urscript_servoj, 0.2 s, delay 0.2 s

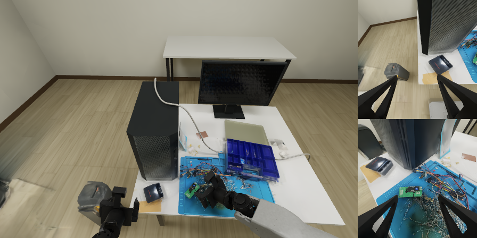R joints -13 -46 58 105 -40 -19 -7, 470 -45 76, 58 58 -57, 70 -71 0, 89. L joints -37 9 4 -127 1 37 0, 386 280 144, 80 5 -59, -4 -99 -14, 89. Torso joints -135. Base. Camera 159 61 820, 71 1 -70, 1 -100 0
servoj([-0.2254, -0.7996, 1.0087, 1.8365, -0.6971, -0.3276, -0.1284]) # right
rq_move(1) # right
servoj([-0.6384, 0.1572, 0.0723, -2.2173, 0.0262, 0.6529, 0.0054]) # left
rq_move(2) # left
set_torso([-0.135])
set_base([0.000, 0.000, 0.0000])

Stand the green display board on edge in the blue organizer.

servoj([-0.2291, -0.7655, 1.0388, 1.7911, -0.6524, -0.2896, -0.1050]) # right
rq_move(0) # right
set_base([0.000, 0.000, -0.0002])
